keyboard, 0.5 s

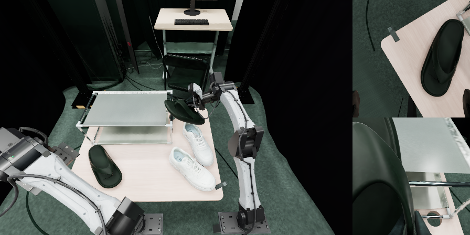R 52 574 557, -89 44 8, 2 -12 99, 7. L -407 505 186, -40 89 23, 49 0 87, 98. Camera 816, 0 78 63, 100 0 0

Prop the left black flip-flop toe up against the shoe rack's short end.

R> d18 f15 w52 i1 e6 j5 x7
